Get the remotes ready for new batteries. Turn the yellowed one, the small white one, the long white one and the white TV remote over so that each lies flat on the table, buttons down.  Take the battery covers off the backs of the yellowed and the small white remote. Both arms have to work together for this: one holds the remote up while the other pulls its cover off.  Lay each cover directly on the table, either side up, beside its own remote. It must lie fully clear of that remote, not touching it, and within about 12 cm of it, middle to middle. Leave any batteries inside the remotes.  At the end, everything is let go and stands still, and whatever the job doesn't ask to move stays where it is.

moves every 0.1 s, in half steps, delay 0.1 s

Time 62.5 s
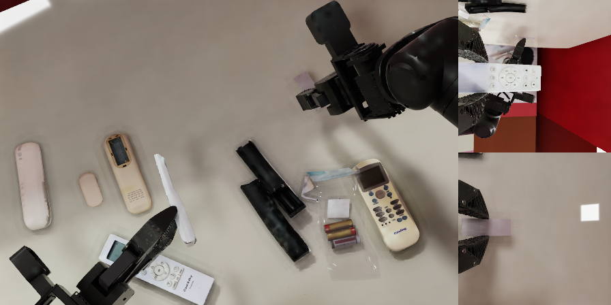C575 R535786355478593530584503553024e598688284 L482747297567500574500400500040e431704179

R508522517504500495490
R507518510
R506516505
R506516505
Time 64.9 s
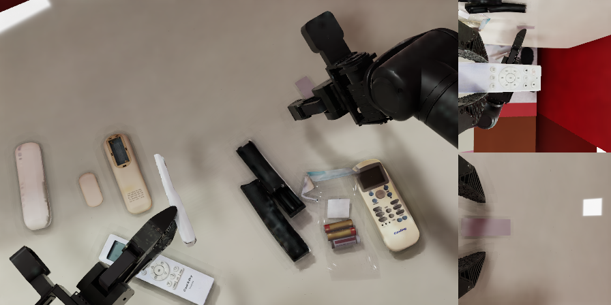C575 R536794357480593531584500554067e594690284 L482747297567500574500400500040e431704179

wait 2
R497454497499502502500
R494410493498502505500
R476412485494502519500
R469442466487502529500
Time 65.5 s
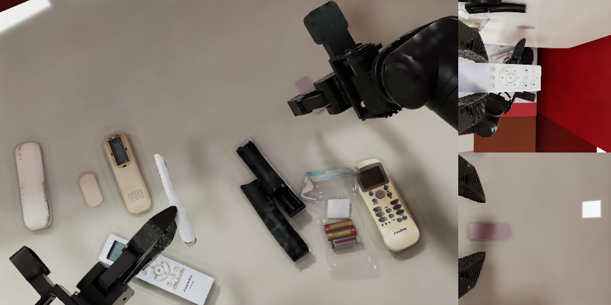C575 R533780355474592529585507552067e599688283 L482747297567500574500400500040e431704179

R467468450482502531500
R468474453484504532500
R464474453483504534500
R466476450484504532500
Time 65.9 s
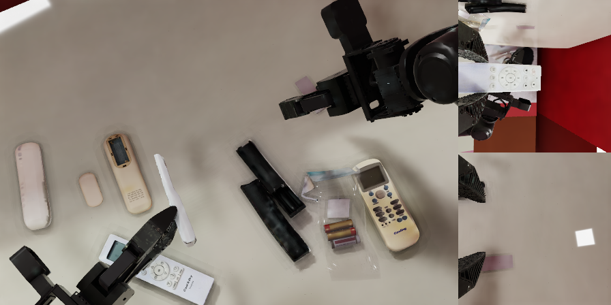C575 R525774345452586518581535548067e605687280 L482747297567500574500400500040e431704179

R467476452484504532500
R466476450482502531500
R467476450482504531500e511516470
R463474451483504534500e508518467
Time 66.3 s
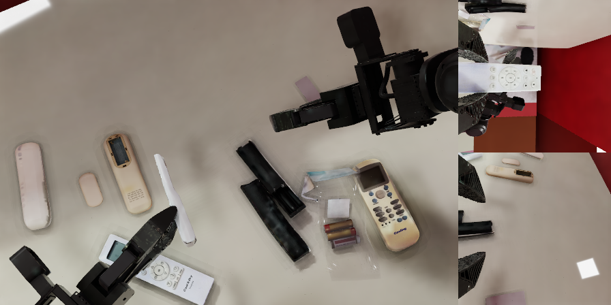C575 R518768337434574510571558540067e609688275 L482747297567500574500400500040e431704179

R460476447483504534500
R462478448483504534500
R461476450483504534500
R464478449482504531500
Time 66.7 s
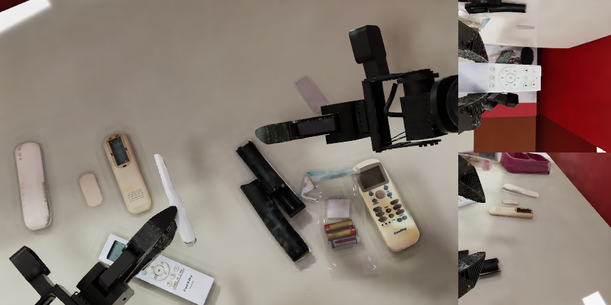C575 R510762327417556504554578530067e610691269 L482747297567500574500400500040e431704179

R463476451481504533500
R463476451481504533500
R463478451481504533500
R461476450481504533500
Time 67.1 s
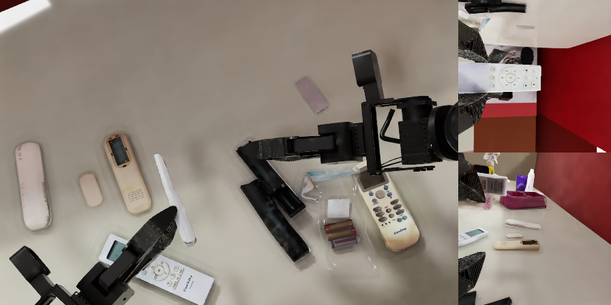C575 R502755317406534500534592518067e609695264 L482747297567500574500400500040e431704179

R461476450481504533500
R460476447481504533500
R455478449482504531500
R448478450482502531500
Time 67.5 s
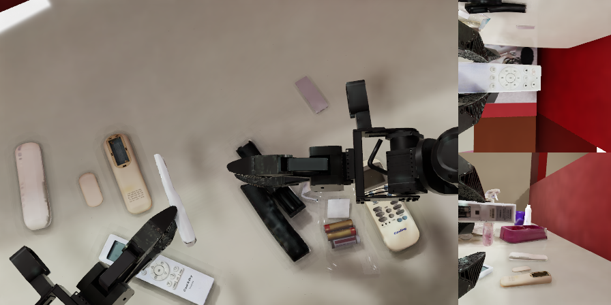C575 R494750308401511501511599505067e606699259 L482747297567500574500400500040e431704179

R466486469489502519500
R463496486494500508500
R457496494
R453492492498500505500
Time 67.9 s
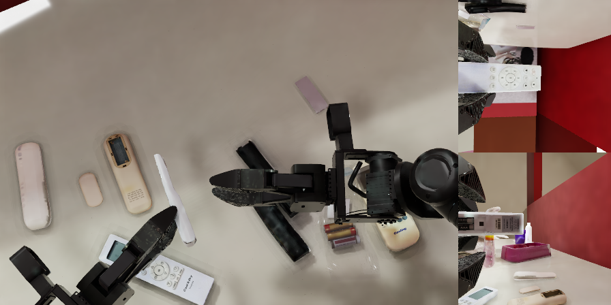C575 R486748304400502501502600499067e600702256 L482747297567500574500400500040e431704179

R469494495e475514493
R476498496
R475498502
R476498500
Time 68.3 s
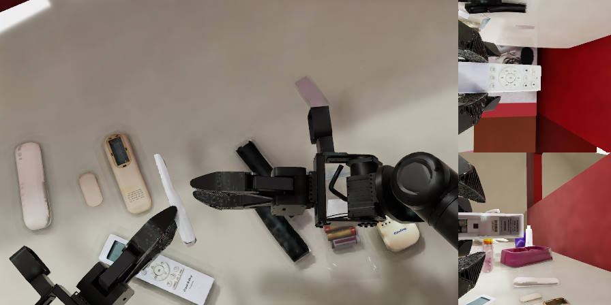C575 R481748303400500501500600499067e596704256 L482747297567500574500400500040e431704179

R478496499
R481498498
R483500499
R483500499
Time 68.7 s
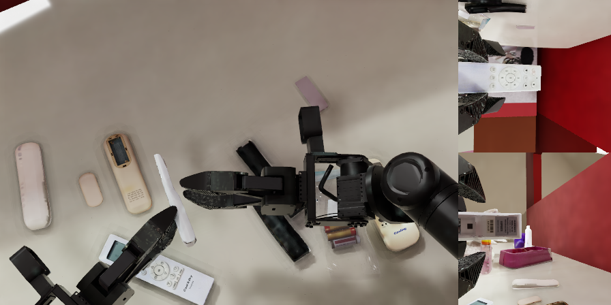C575 R478748303400500501500600499067e594705256 L482747297567500574500400500040e431704179

R483498499
R489498500
R494498499
hold
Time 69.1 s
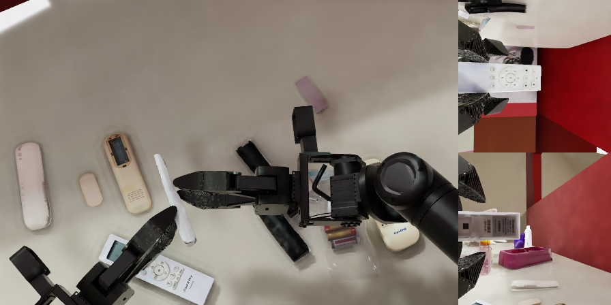C575 R476748304400500501500600499067e593706256 L482747297567500574500400500040e431704179

hold
hold
hold
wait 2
R500500500500500500460
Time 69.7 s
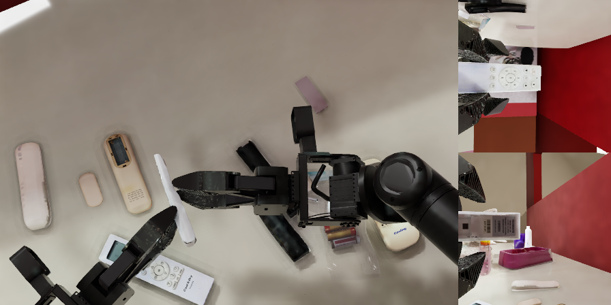C575 R476747303400500501500600499067e592706256 L482747297567500574500400500040e431704179

R500500500500500500460
R500500500500500500460
R500500500500500500460
R500500500500500500461
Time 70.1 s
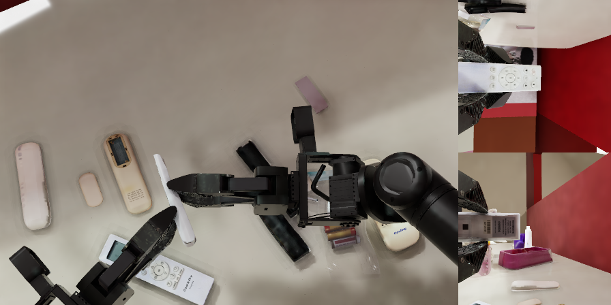C575 R476747303400500501500600499040e592706256 L482747297567500574500400500040e431704179

R500500500500500500461
R500500500500500500461
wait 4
L502500501500500500534
L502500501500500500534
L500500500500500500531
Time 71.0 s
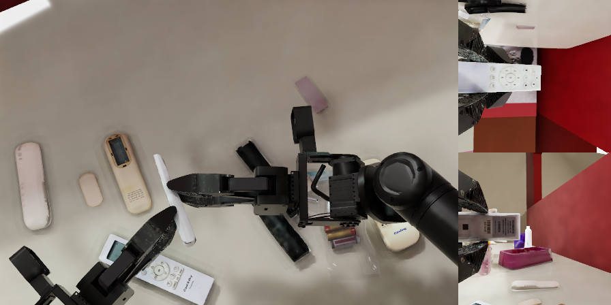C575 R476747303400500501500600499040e592706256 L482747297567500574500400500058e431704179

L500500500500500500515
L500500500500500500505
hold
hold
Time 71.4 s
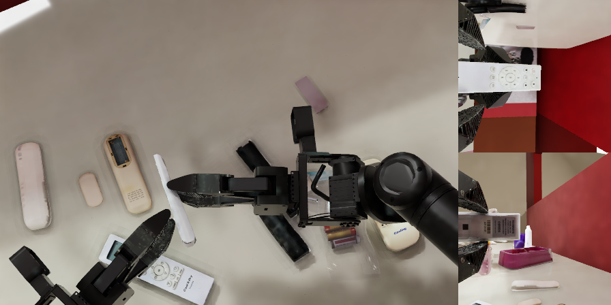C575 R476748303400500501500600499040e593705257 L482747297567500574500400500073e430703178

hold
R527504512502500496490 L484502482499500502500
R554506526505498494490 L467504461496498505500
R569506537506500492490 L456510452493496506500
R554520541509498480490 L471518467487492514500
R540530542514496469490 L486526483479490521500
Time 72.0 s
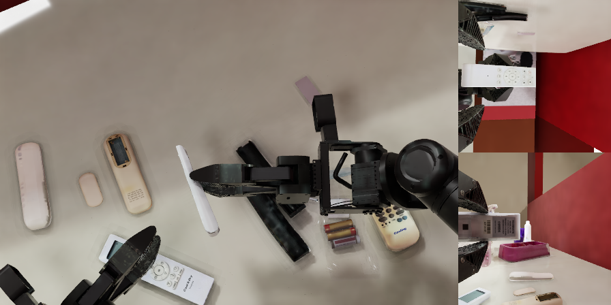C575 R486751309400509500509600502040e598702260 L475750290564508576506400506073e428700172

R532524545519494467490 L496520489477490523500
R531522544518494469490 L495522491477488523500
R529524543516496468490 L497520492479488521500
R529526543517496466490 L500522491479488521500
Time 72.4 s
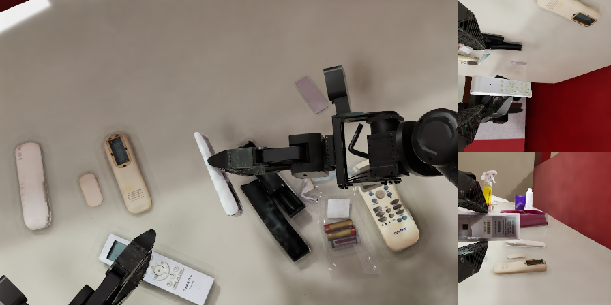C575 R493758317406534499533593515040e601699265 L474755289555532578521405524073e429697164

R527524543517494466490 L499520493479488523500
R527524543516494468490 L501518494479488523500
R525524542518494469490 L500518496479488521500
R528526541517494466490 L501518494478488519500
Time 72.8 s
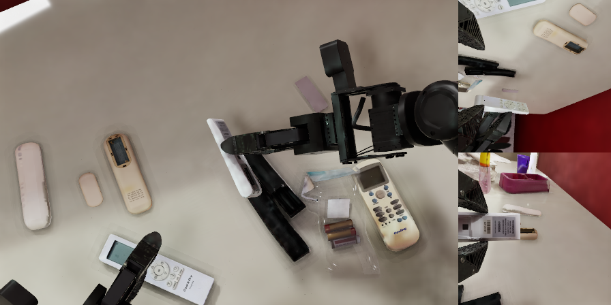C575 R499765325417556501554580527040e601696271 L472760288540553575534416541073e433698160

R526524540517494466490 L502520495478488521500
R524522544516494468490 L504520495479488521500
R525524542516494468490 L506518496479490521500
R525526542517494466490e472498523 L505518498478490521500
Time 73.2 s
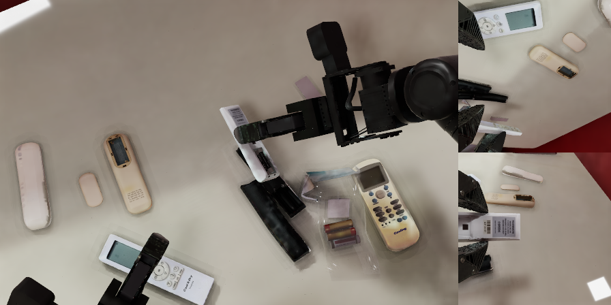C575 R506771334434575506571560537040e598694276 L472766286523571567543431558073e440701161

R524526539516494468490e469500521 L504514500480488520500e547528521
R519522541516494470490 L504516500480488520500e551528523
R523526541516494468490 L505518498479488521500
R521526540516494468490 L503518499479488521500
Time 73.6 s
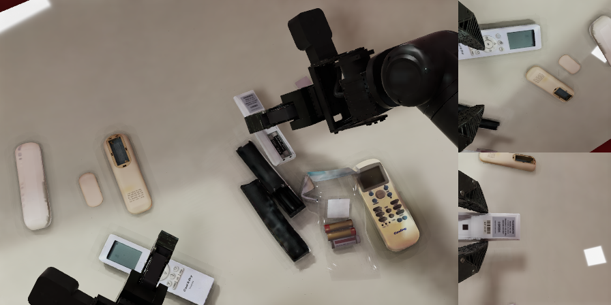C575 R512778342454588513581535547040e592693281 L470770285504583556547450572073e449706165

R524526539515496467490 L505522498478488521500
R521526540515496467490 L503522499478488521500
R519532537516494470490 L504520500480490520500
R514534528513494475490 L504518500483492519500e516514547
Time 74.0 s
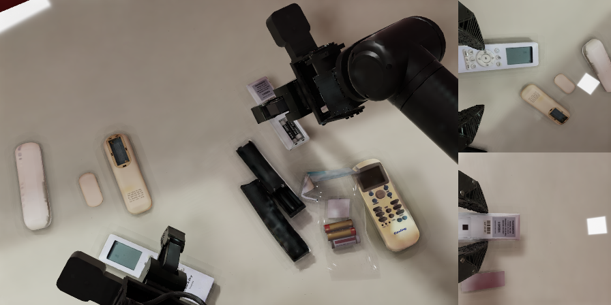C575 R518785350476594523585509552040e585692285 L470774283485590541547470583073e456710173

R511528520508496482490 L504514500485494513500e503510538
R504526511503498493490 L504512502489494510500
R500526504 L500510500491494511500
R503526499 L503510497490496509500
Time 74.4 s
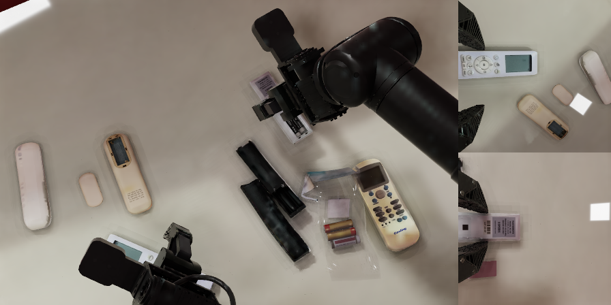C575 R519791353482595526584501554040e580692286 L470777283475592532545482588073e459712180

R501520498499500497490 L501510498492496508500e499504526
R500516500 L500508500492496508500e493502525
R497510501 L500506500495500506500
R499510502 L498508499491498509500
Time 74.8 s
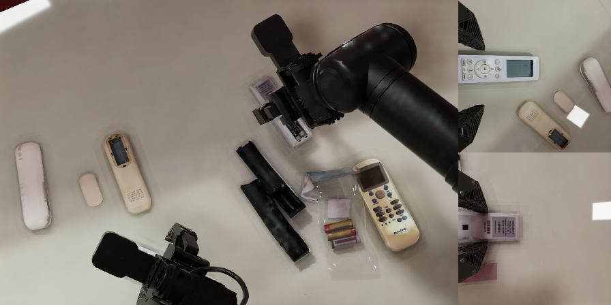C575 R519794352483595525584501554040e578692286 L470778283470592527543488589073e461713185

R499510502 L498514495487494514500
R500512500 L501514498487492514500
R501508498 L503510499490494509500
R502506496 L502504501
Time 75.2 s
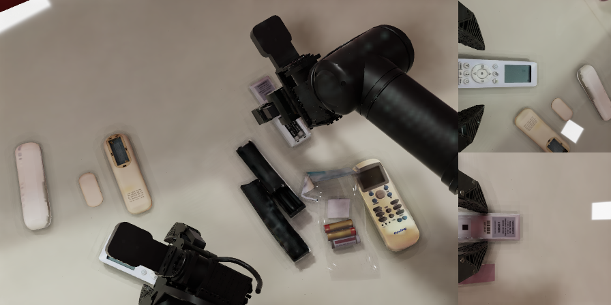C575 R519795353483595526584501554040e577692287 L470780282461590518540499592073e465713189

R504506495 L499502497
R504506495 L498504495
R504506495 L500502496
R504506495
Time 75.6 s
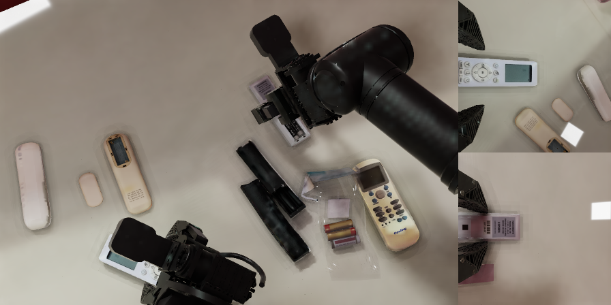C575 R519795353483595526584501554040e577692287 L470781282461591517539500592073e467713190

R504506495
R504506495
R504506495
R505506494
R505506494
R505506494
R502506495
R502506495
R505506494501500498520 L500500500500500500491
R505506494500500500520 L500500500500500500491
R503506493498500499518 L500500500500500500493
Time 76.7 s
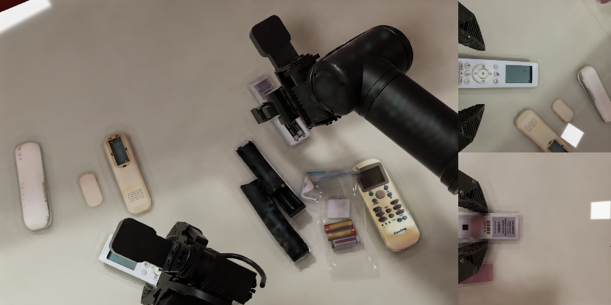C575 R519796353483595526584501554051e577692286 L470781282461591517539500592068e468713190

R503502499500500500508
hold
hold
hold
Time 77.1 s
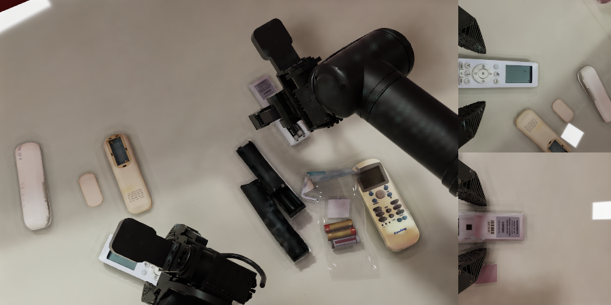C575 R519797352483595526584500554058e578693286 L470781282461591517539500592065e467713190

hold
R500472500 L487526501
R500448500 L472550499
R503438499 L472548499
R507446494 L482532501e474500508
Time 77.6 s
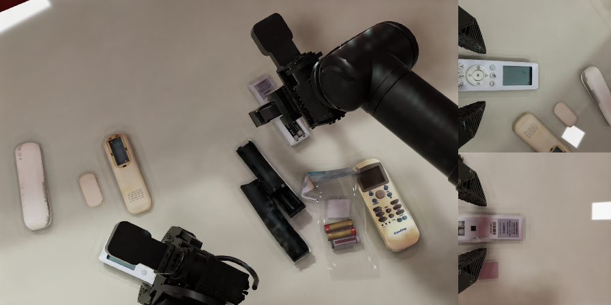C575 R519788352483595526584500554058e581692286 L466788281461591516539501592065e466713190

R508458492 L491522505e474500510
R504478495 L495512506
R504482495 L498508504
R506480492 L498510504
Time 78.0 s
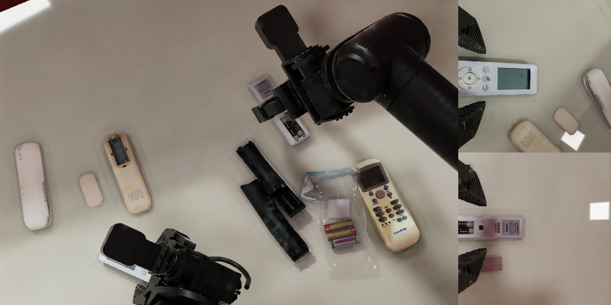C575 R520782350483595526584500554058e584692285 L465791282461591516539501592065e463714192

R504478495 L498510504e482500507
R503482497 L498508504e476500509
R502484496 L496506505
R503486497 L498506504
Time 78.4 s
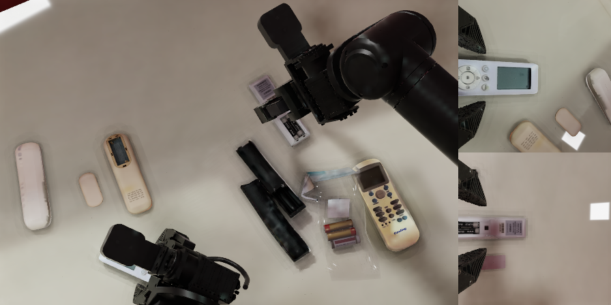C575 R521778349483595526584500554058e586692285 L465793282461591516539501592065e461713193

R502486495 L499506502
R504486495 L501506503
R501490498 L501504503e482498505
R502496501 L501500503e482498505
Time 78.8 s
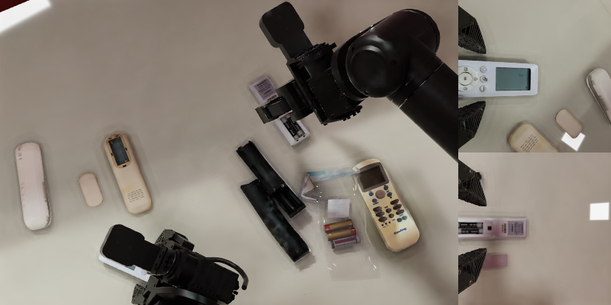C575 R522776349483595526584500554058e587692284 L465794282462591516539500592065e460713194

L496498505
hold
hold
hold
R500500500498500499514 L502500501500502500460
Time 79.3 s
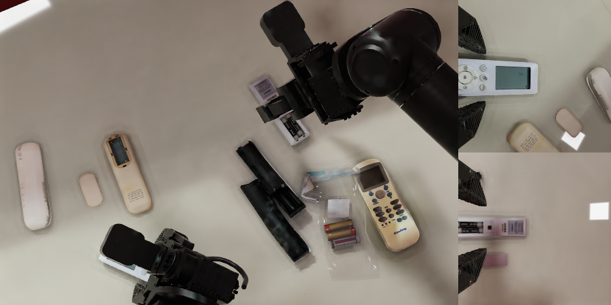C575 R522776349483595526584500554058e587692284 L464794282461591516539500592065e459713194

R500500500498500499514 L500500500500502500460
R497498501500502500510 L500500500500502500460
L500500500500500500460
L500500500500500500460
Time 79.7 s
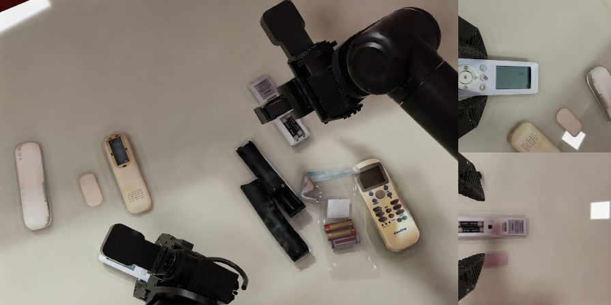C575 R522776349483595526585500553071e587692284 L464794282461591516540500592048e458713194

L502500501500500500460
hold
R497494483496500509500 L502470501503500499490
R492488468491502520500 L502440501
R500490470492504518500 L501436503
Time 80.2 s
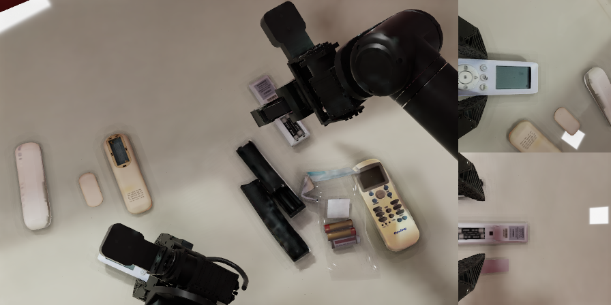C575 R519774345476594523584509553071e590693282 L464789282461591517540500592048e457713192

R502488461490504522500 L505446509512506488490
R493484451485504528500 L510448511521512479490
R501484448485506528500 L507456510524512476490
R499484449485506528500 L509466510527512475490
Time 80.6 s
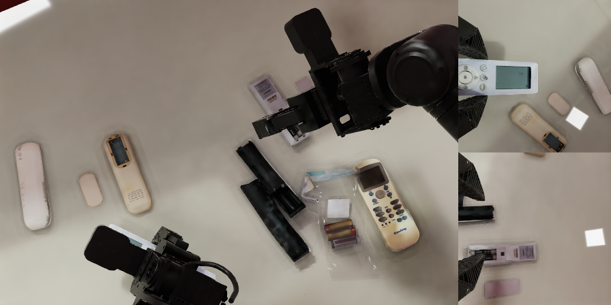C575 R517770337458589515582530548071e598693276 L467778285475592531545483588048e450711186

R498486445485506528500 L508472508526512476490
R498486446486506527500 L508474506524514476490
R498486445485504528500 L508474508524514476490
R498484445485504528500 L503472508523512477490
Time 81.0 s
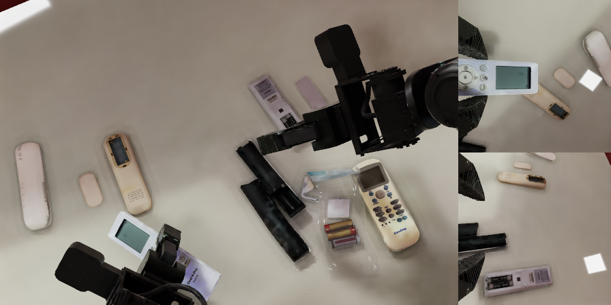C575 R514765326439579508574553542071e607694268 L470773287497587549548458577048e440707176

R500486445485506528500 L506472507524512476490
R497486444485506528500 L505472509524512476490
R497488442485504528500 L503474508523512477490
R495486443485504528500 L507474510524512476490
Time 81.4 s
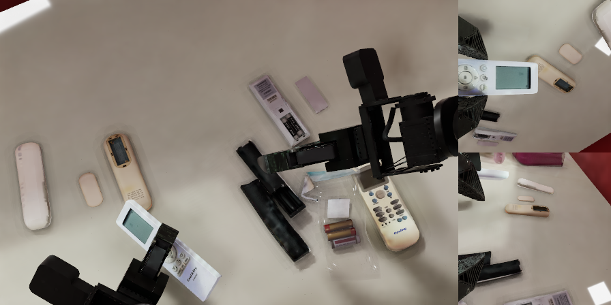C575 R512760315422563503560573533071e613693259 L473767290518575564545436563048e432701169

R498488446483506528500 L506476507524512476490
R494486445482506529500 L503478508523512477490
R494486445485504528500 L503478508523512477490
R495486443485504528500 L503478508523512477490
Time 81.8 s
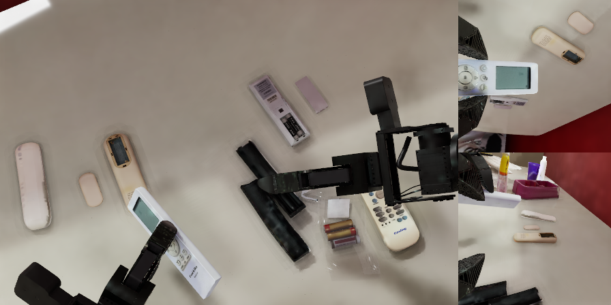C575 R510756304410544499543587523071e616694251 L477760292538556574536418544048e426697167

R494486445485506528500 L503480508523512477490
R494488445483506528500 L503476512524512476490
R494488445483504528500 L502476514524512476490
R493488447485504528500 L502476514523512477490
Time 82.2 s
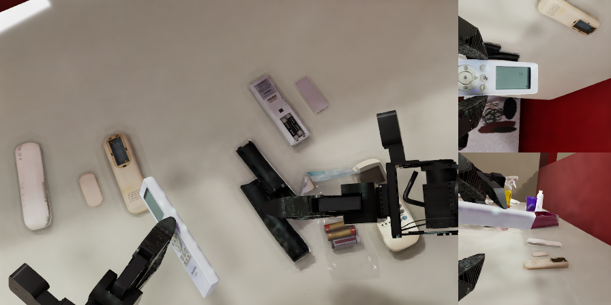C575 R508751294403523499523597512071e617695243 L479755294553533578523406525048e424696170

R486488443482506529500 L508476512523514477490
R482488442482506529500 L511476514524514476490
R460494458488502521500 L509478515521512477490e513522541
R441500476493502510500 L508482512518510480490
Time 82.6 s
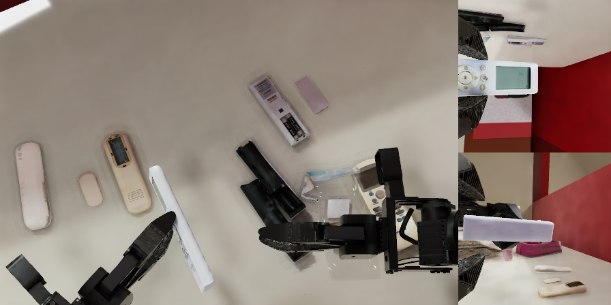C575 R504748284400503501504600501071e614697237 L482750296565510575507400507048e424699176

R439492490497502507500 L503482512515506485490
R448496494 L500492509508502492490
R456500500 L500498504
R464500502
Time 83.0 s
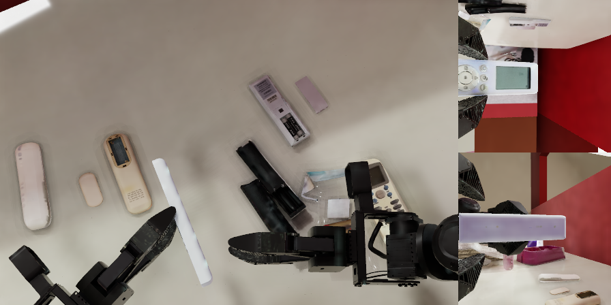C575 R493747283400500502500600500071e608701236 L482748297568500574500400500048e425701181

R479500502
R484502502
R482504501
R481502498
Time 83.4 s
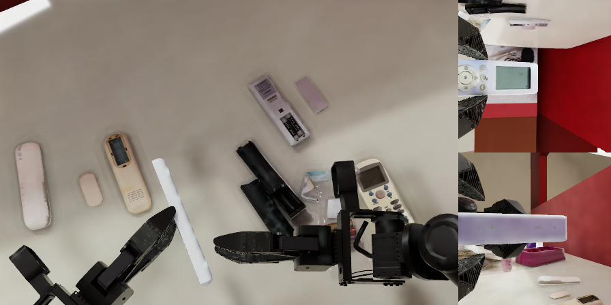C575 R489747283400500502500600500071e605703236 L482747297568500574500400500048e425701181

R485502500
R485502500
R484502502
R485502500
